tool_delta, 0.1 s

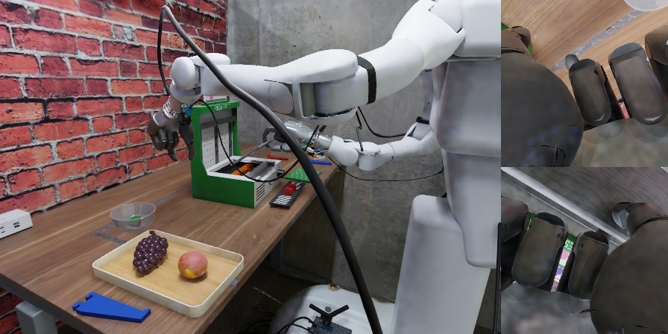R 52 224 1048, -88 45 18, 39 87 -30, 3, tips -13 -150 240, -13 -161 242, -3 -137 150, 18 -140 143, 34 -152 127. L -206 227 865, 18 98 10, -94 14 32, 41, tips -48 141 239, -47 190 238, -19 146 142, 0 150 131, 19 159 122. Camera 418, 0 28 96, 100 0 0

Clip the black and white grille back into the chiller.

R502490519501500499497t500500500i500501500r500500500 L479485491502498503503t500501500i500500500
